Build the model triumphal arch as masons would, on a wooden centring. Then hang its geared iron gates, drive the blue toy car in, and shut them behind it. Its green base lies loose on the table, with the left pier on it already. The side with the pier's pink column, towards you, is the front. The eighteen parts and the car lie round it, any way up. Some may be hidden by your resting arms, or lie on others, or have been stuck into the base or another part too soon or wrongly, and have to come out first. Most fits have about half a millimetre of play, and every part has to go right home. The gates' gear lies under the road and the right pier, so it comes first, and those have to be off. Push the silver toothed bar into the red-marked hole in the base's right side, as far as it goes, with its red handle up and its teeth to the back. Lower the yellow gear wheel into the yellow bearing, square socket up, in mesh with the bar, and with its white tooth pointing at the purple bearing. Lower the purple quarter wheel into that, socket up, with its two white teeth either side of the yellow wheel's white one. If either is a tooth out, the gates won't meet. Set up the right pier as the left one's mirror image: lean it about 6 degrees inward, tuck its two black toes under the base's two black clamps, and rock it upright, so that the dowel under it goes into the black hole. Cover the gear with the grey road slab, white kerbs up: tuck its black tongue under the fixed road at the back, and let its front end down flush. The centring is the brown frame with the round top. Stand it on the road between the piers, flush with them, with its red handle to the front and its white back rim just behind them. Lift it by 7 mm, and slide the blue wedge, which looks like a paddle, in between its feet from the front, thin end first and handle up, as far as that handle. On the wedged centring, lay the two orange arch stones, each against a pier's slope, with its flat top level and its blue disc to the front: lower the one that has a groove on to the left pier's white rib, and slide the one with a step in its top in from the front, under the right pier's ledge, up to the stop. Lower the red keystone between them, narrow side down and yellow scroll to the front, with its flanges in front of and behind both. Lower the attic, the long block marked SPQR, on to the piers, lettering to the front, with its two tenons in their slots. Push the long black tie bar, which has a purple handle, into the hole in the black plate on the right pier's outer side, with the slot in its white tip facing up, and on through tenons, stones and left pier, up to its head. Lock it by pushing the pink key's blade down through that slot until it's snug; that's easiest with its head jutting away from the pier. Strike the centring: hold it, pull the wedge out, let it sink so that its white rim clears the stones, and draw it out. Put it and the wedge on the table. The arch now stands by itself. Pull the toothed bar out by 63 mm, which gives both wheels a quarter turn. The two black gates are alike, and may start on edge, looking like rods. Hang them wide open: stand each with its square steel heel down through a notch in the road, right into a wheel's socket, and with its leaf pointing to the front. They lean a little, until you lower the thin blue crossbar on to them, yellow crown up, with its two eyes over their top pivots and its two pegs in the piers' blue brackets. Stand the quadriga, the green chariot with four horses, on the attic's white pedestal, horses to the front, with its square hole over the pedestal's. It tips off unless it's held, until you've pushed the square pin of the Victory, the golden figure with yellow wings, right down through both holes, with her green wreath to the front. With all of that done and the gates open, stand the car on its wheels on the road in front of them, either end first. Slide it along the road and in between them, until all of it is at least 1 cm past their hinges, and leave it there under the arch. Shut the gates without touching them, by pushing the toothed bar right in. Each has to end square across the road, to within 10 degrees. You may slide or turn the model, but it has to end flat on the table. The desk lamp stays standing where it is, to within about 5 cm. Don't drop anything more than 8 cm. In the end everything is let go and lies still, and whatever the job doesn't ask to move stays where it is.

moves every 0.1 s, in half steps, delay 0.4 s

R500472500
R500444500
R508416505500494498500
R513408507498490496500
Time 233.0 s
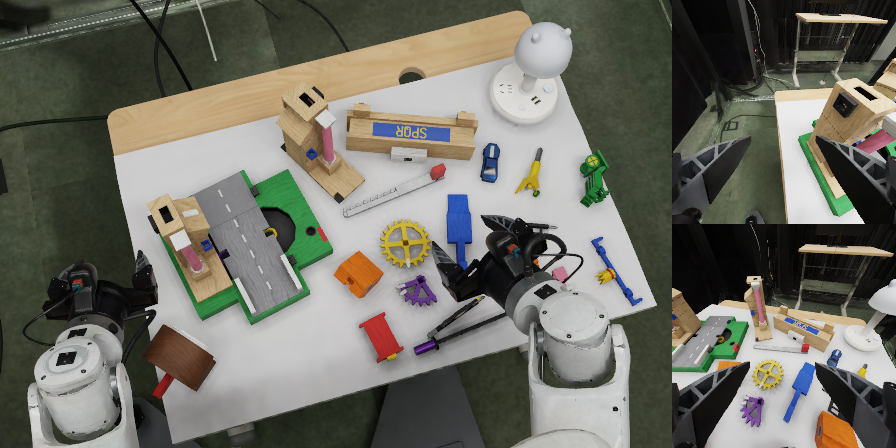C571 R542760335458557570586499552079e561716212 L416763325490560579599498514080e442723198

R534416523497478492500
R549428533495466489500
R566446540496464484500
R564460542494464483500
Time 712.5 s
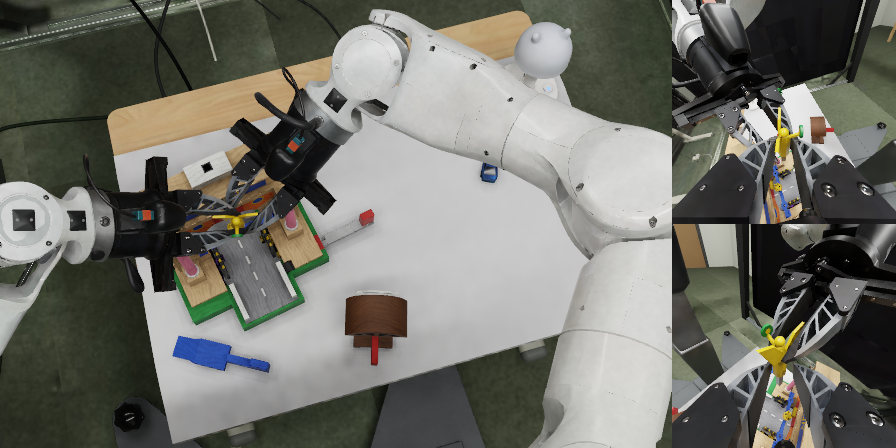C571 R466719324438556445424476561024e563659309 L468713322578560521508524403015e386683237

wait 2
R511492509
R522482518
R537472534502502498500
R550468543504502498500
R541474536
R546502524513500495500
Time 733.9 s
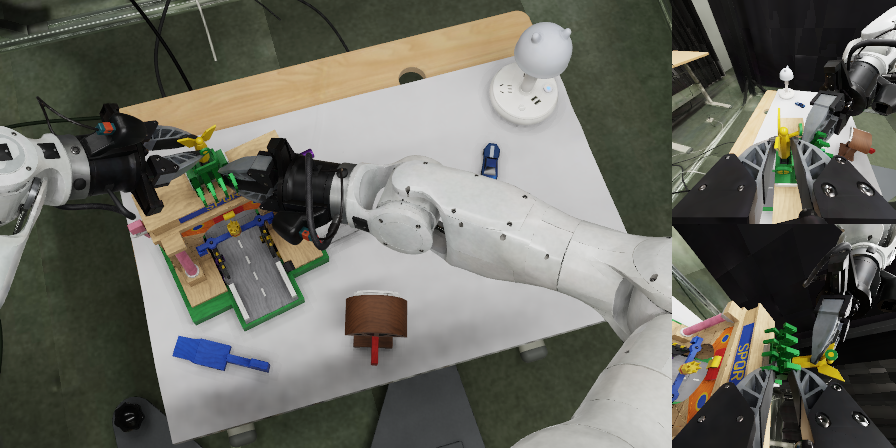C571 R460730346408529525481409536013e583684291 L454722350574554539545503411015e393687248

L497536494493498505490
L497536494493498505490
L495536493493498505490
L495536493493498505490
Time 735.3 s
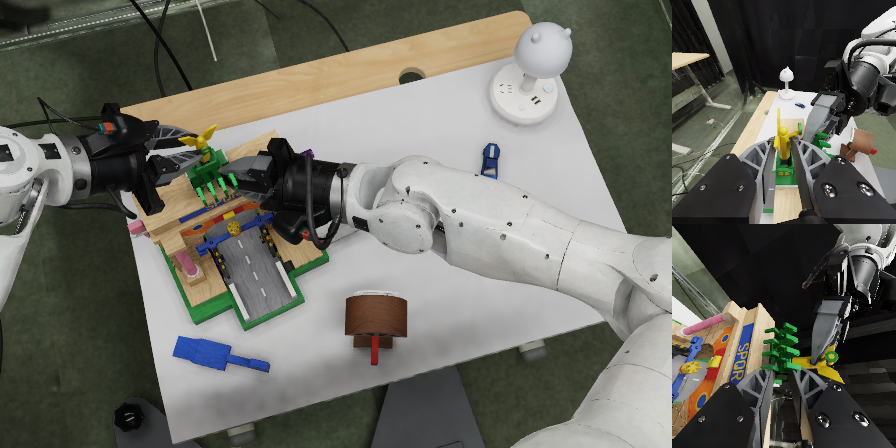C571 R460730346408529525481409536013e583684291 L454722351575554539544503410015e393687248

L497504494
L497496494
L496488496
L498480498
L498476498
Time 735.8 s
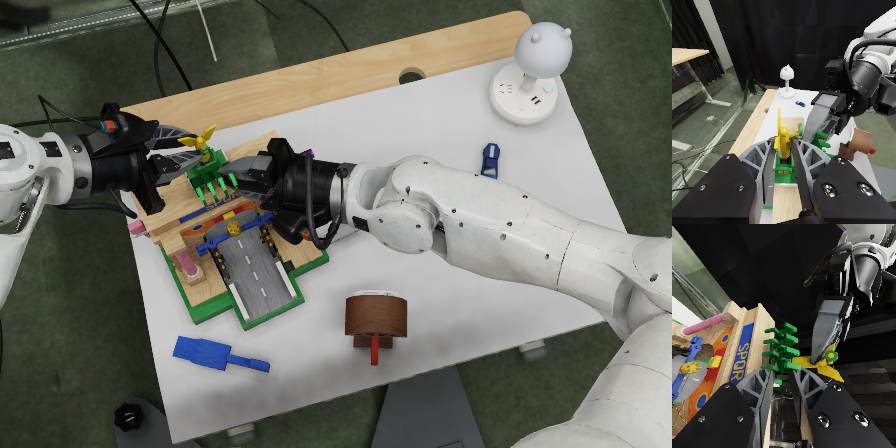C571 R460730346408529525481409536013e583684291 L454722350573556539545502411015e393686248

L498474498
L500474500
L498484502
L496492502
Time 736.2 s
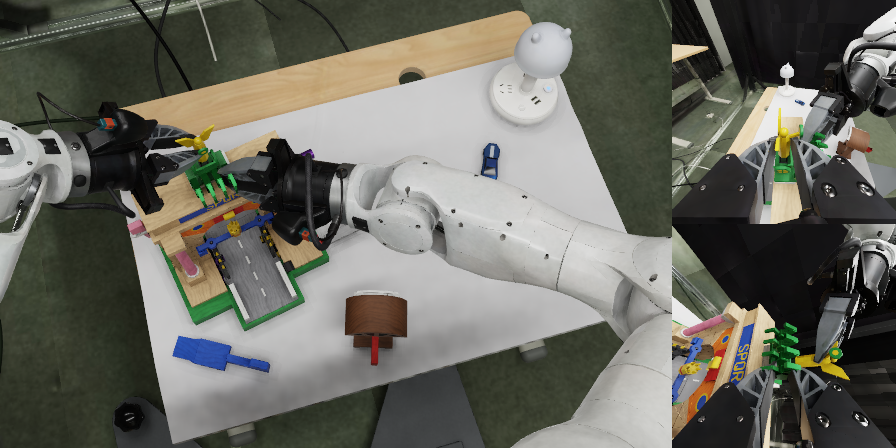C571 R460730345408529525481409536013e583684291 L454720350572558538546501411014e392685248

L498496502
L498496502
L498496502
L498496502
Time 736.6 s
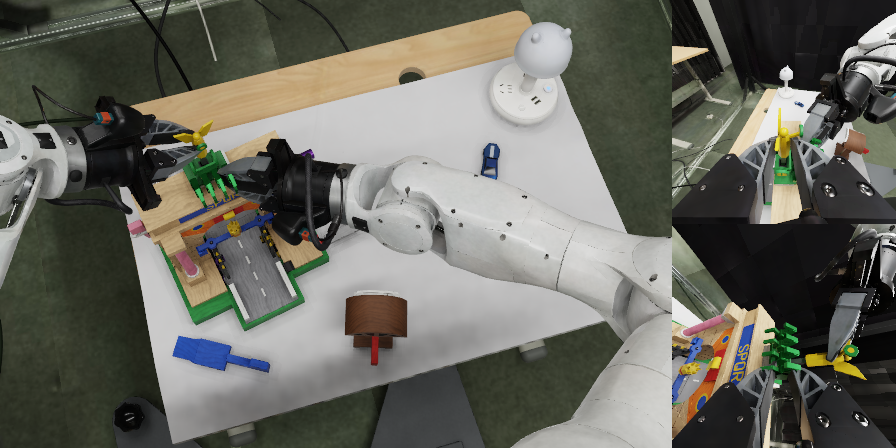C571 R460730345408529525481409536013e583684291 L454717350573557538545501411014e392684248

L498496502
hold
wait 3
L498506500503500494490
L498512500505500490490
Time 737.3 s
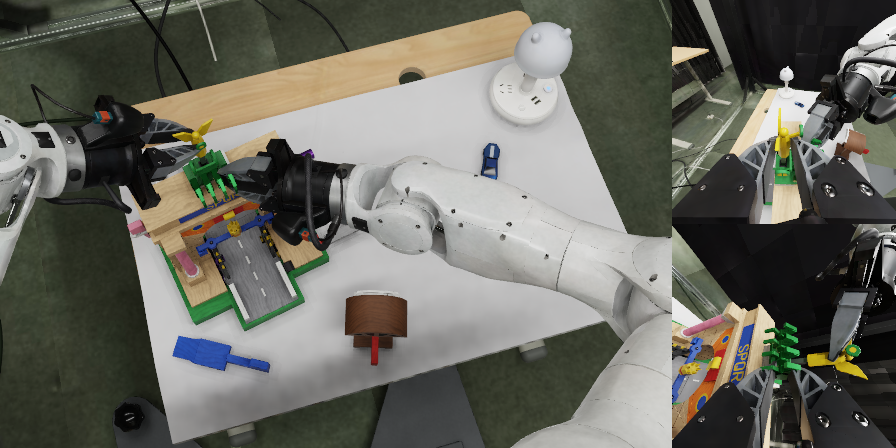C571 R460730345408529525481409536013e583684291 L454716350573557538545501411015e392684248

L496514500
L498508500
hold
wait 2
L498504498
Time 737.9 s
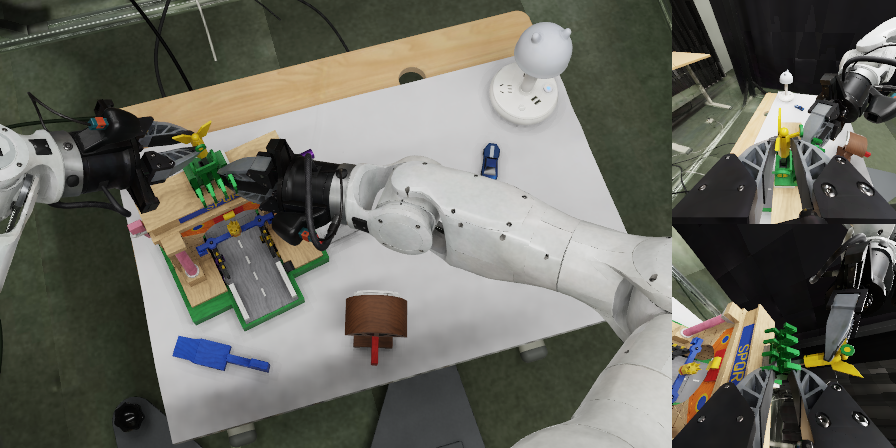C571 R460730345408529525481409536013e583684291 L454717350575553539545501411015e392686247

L496506498
L496508498
L498510500
L498508500
L500506500
L500504498
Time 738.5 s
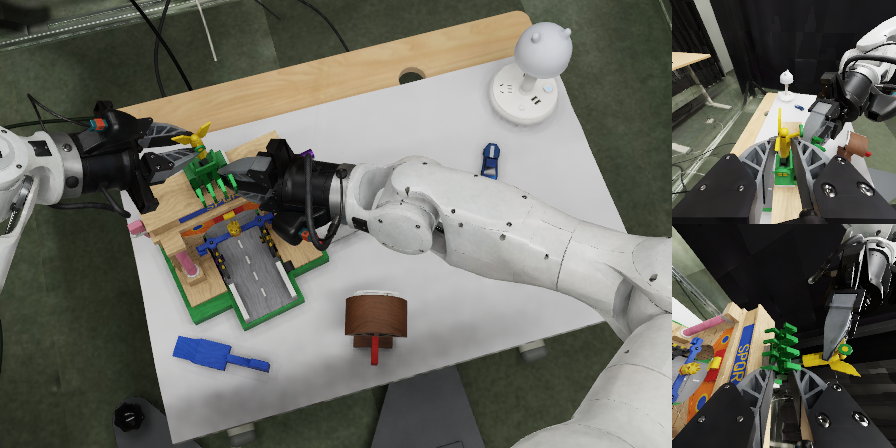C571 R460730345408529525481409536013e583684291 L454718350575553539545502411015e392686247

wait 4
L500508500
L500512500
L500510500
L500506500
hold
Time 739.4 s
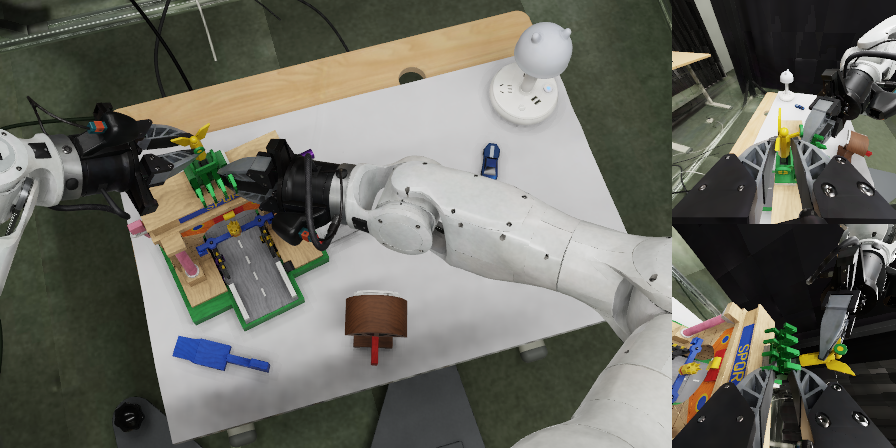C571 R460730345408529525481409536013e583684291 L453719350575553539545502411015e392686247

hold
hold
R502500500500500500514
R502500500500500500513
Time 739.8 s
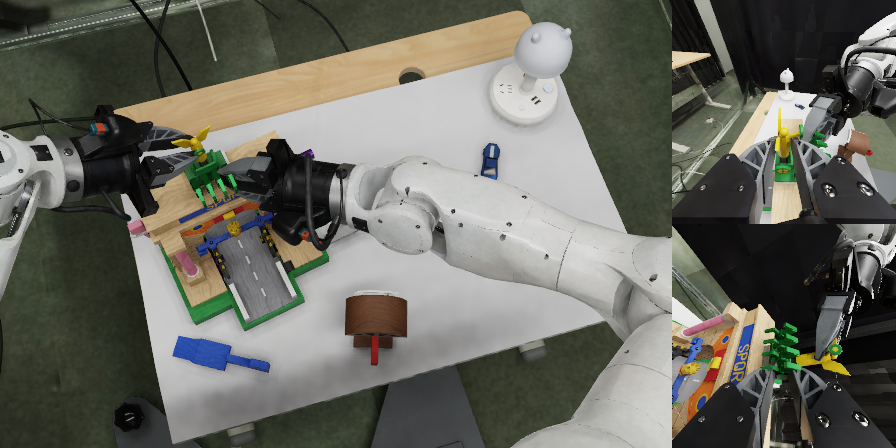C571 R460730345408529525481409536013e583684291 L453720350575553539545502411015e392686246

R502500500500502500510
R499492506
R499490506
R500490504
R500490504
R499490506
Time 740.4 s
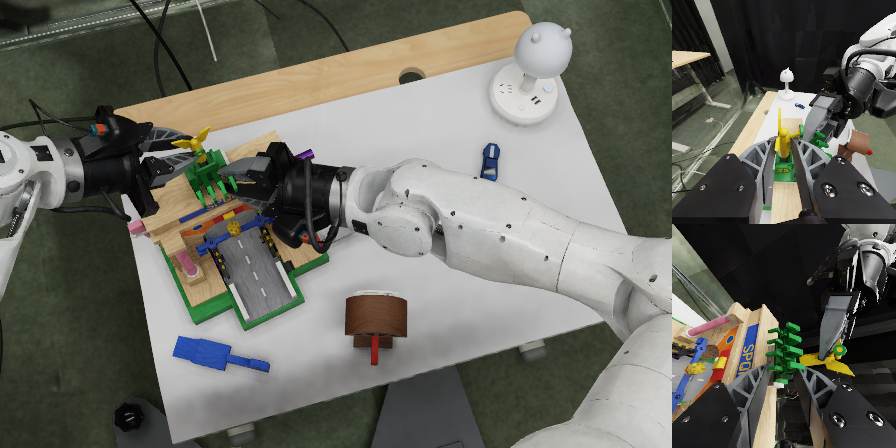C571 R460732345408531525480409537025e583684291 L453721350575553539545502411015e392686246

R499490506
R500490504
R500490504
R499490506
R499490506
R500490504
R500490504
R499490506
R499490506
R500490504
R500490504
R499490506 L502500500
R499490506 L504502500
R500490504
R500490504
R500490504
R500490504
R500490504
R500490504
R498492504
R498494502
R498496502
R498496502
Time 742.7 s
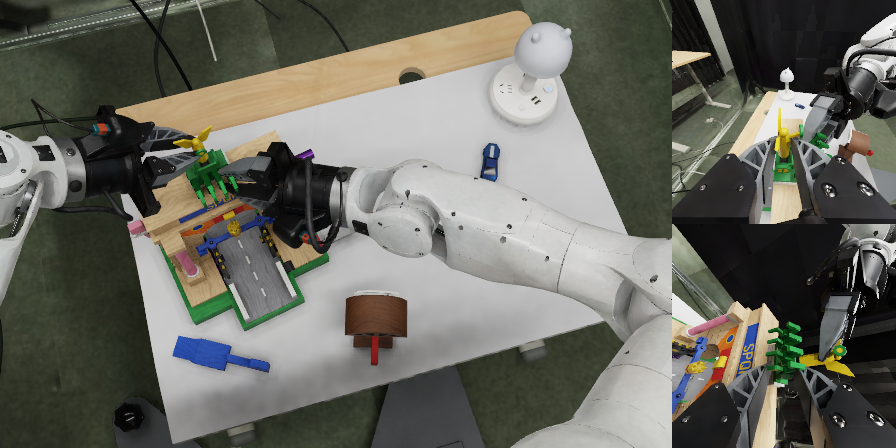C571 R460732345408531525480409537025e583684291 L454721350575553539546501411015e392687247

R498496502
R498496502
R498496502
R498496500
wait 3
L500504500
L502508500500500502490
L502510500
L500510502
L500508502
L498504500
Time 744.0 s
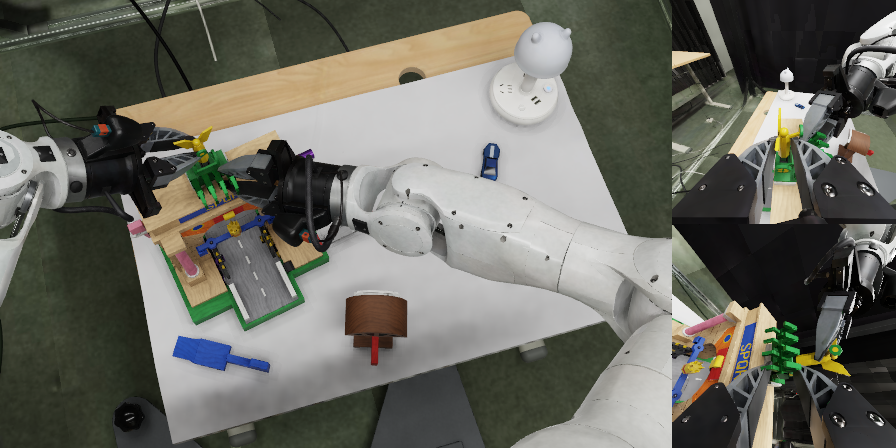C571 R460731345408530526481409537025e583684291 L454721350575553539545502411015e392687247

L498502500
L500500502
L500506502
L498512500
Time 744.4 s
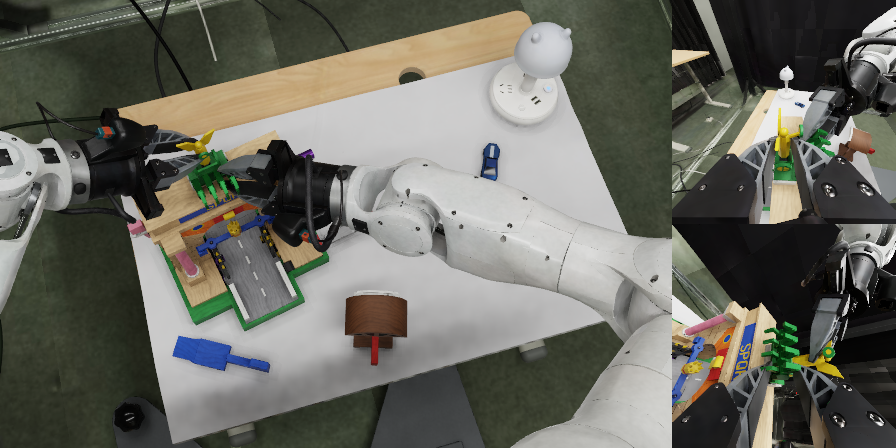C571 R460731345408530525481409537025e583684291 L454723350575554539545502411015e392687247

L498514500
L498516500
L500516502
L500516502
L500510500
L500506500
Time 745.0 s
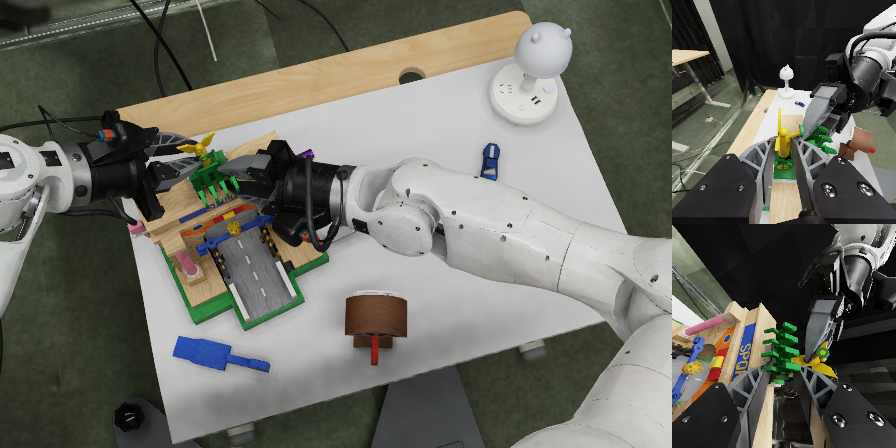C571 R460731345408530525481409537025e583684291 L454725350575554539545502411015e393688247

L500506500
L500506500
L500506500
L500506500
